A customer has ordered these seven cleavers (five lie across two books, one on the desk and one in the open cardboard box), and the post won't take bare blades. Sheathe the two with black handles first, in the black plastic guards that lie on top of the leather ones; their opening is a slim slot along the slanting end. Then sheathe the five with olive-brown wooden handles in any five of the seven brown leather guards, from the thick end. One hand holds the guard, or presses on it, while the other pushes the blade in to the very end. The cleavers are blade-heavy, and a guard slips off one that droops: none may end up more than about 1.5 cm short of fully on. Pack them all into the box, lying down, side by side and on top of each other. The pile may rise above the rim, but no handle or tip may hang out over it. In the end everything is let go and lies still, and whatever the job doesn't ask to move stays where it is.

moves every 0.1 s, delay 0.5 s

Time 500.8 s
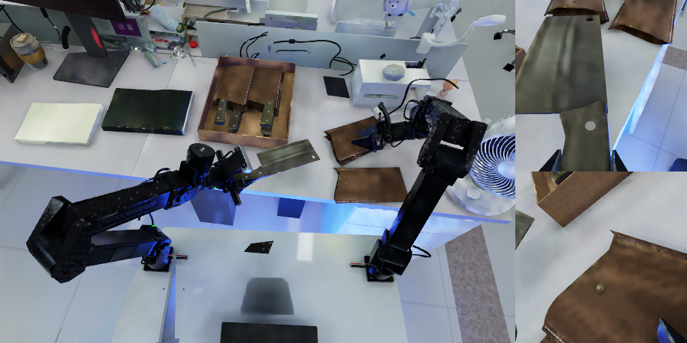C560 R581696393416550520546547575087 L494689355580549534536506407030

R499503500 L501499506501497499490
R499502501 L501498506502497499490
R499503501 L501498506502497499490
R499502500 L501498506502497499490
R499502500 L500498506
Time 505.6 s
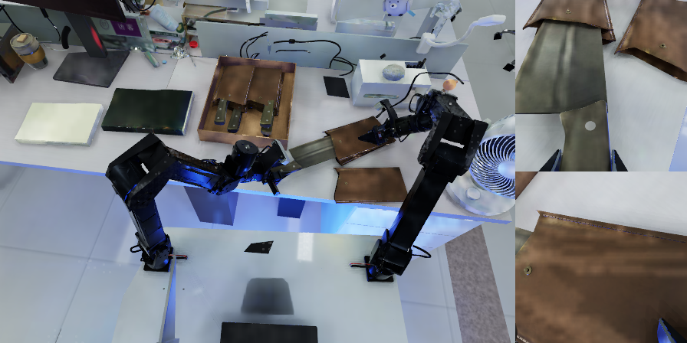C560 R591702400430567523563545563087 L520697367582546533537501407030

R504515492493500495500 L527503516501496500490
R504515492493500495500 L526503516501497500490
R504516492493500495500 L526503516501497500490
R504516492493500495500 L527503516501497500490
R504515492493500495500 L527503516501496500490
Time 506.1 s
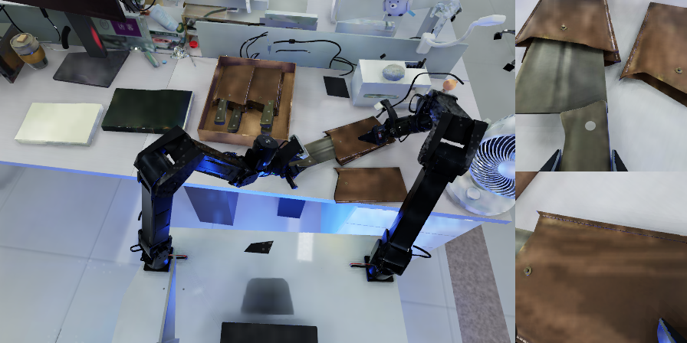C560 R591702400429567523563545563087 L534699374582547533537501407030

R504515492493500495500 L523503514501496500490
R504515492493500495500 L520502513501496500490
R504516492493500495500 L518502513501496500490
R504516492493499495500 L517502512501496500490
R504515492493499495500 L515501511501497500490
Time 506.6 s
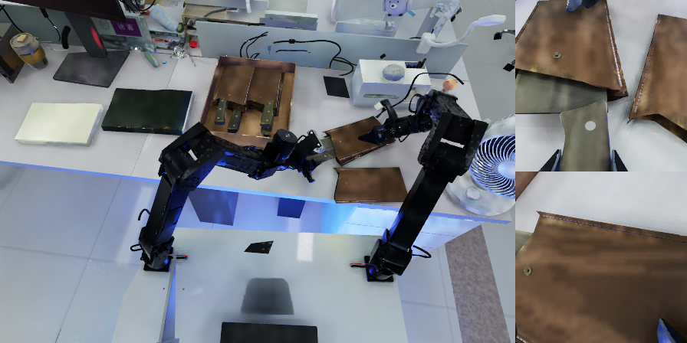C560 R591702400429567523563546563087 L547701380582547533537501407030

R504515492494499495500 L515501510501497500490
R504516492494499494500 L509500507502497500490
R503516491493499495500 L504499505502498499490
R502503495497499496500 L503498504502498499490
R502491500501499497500 L503498504502498499490
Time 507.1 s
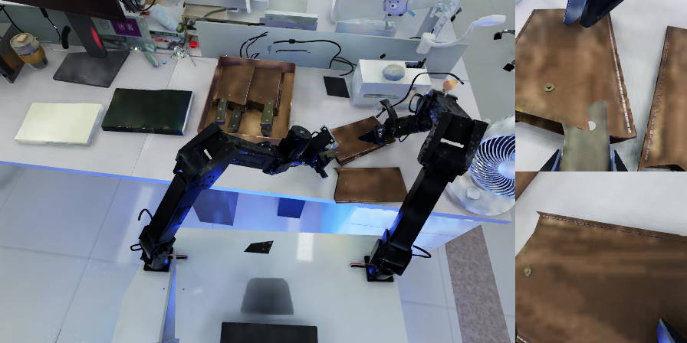C560 R591702400429567523563546562087 L556702384582547533537501407030

R504480500 L503499504502498499490
R506469501 L502499504502498499490
R505477500 L502499503502498499490
R503491497 L502499503502498499490
R503499498 L502499504502498499490
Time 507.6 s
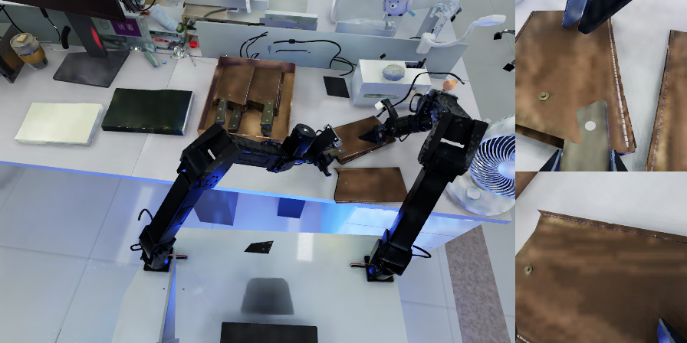C560 R592702400430567523564545563087 L558702385582547533537501407030

R503499499 L502499504502498499490
R503499499 L502498504502498499490
R503499499 L502498503502498499490
R503499499 L502499504502498499490
R504499499 L502499504502498499490
